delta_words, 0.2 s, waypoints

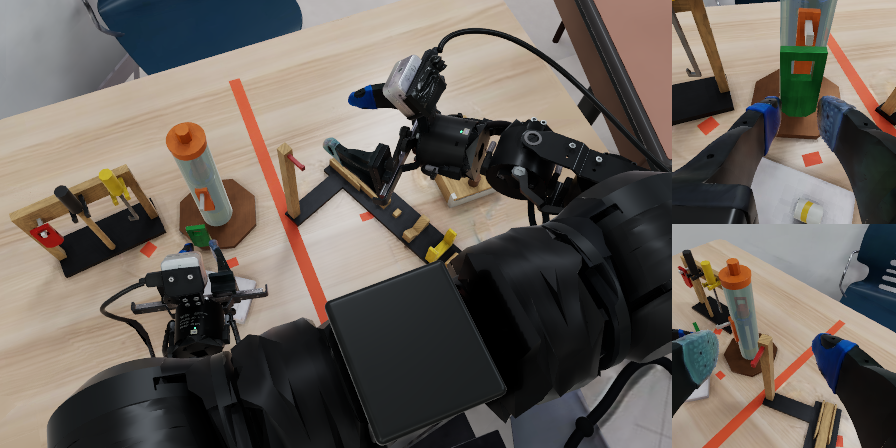R 6 519 364, -87 26 41, 42 0 91, 60. L -178 698 291, -12 23 97, 99 -3 13, 23. Camera 798, 0 91 42, 100 0 0

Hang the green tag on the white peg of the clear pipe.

R right 0 open 1 L right 3 down 2 away 5 tipaway 2 cw 1 tipleft 1 close 23
